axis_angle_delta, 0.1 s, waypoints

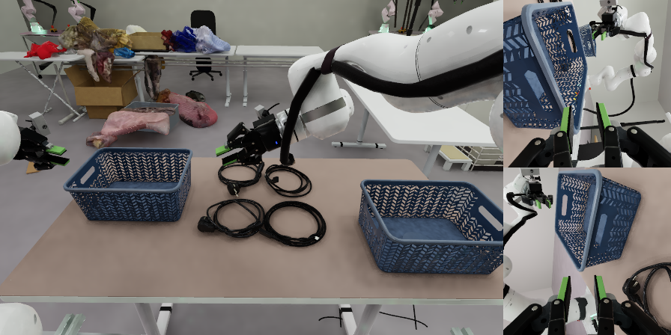R 514 111 187, -12 91 -41, 19 -38 -90, 34. L 520 569 170, -10 -98 -16, -14 -15 98, 34. Camera -123 18 571, 84 2 -55, 3 -100 1

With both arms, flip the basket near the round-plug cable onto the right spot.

right position: 2.1 5.8 -3.3; rotation: 0.58 0.55 -0.60 11.3; gripper: 3.4
left position: 1.0 0.5 -2.7; rotation: -0.65 0.56 0.52 10.1; gripper: 3.4
